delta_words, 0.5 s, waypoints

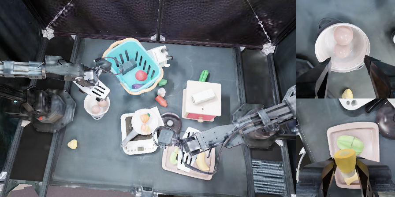R 143 800 61, -14 99 -8, 35 13 93, 26. L -205 804 299, 5 100 2, 86 -3 -50, 51. Camera 923, 2 94 34, 100 -2 0

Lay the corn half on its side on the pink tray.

R right 16 down 45 near 37 tipaway 5 ccw 10 tipright 6 close 26 L left 4 down 15 away 1 ccw 1 tipleft 1 open 1
